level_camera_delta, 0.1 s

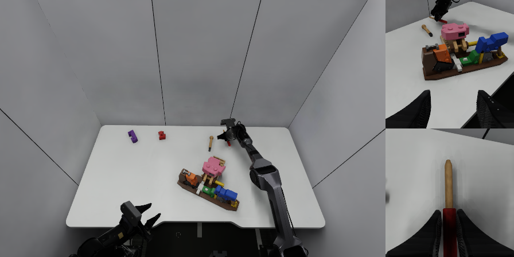R 225 936 708, -6 87 48, 98 -4 20, 12. L -126 750 225, 62 44 65, 73 0 -69, 43. Camera 970, 2 77 63, 100 -2 0

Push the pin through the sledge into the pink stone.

R499493501501500501488 L500500500500500500501
